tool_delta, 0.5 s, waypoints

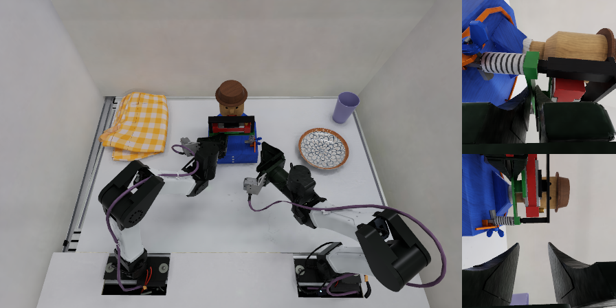R 91 740 474, -64 6 76, 0 -100 8, 41. L -40 791 577, 9 19 98, 1 -98 19, 8. Camera 935, -2 85 53, 100 2 0

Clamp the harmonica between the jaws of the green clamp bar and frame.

R500500500500500500501 L499504505499499500499
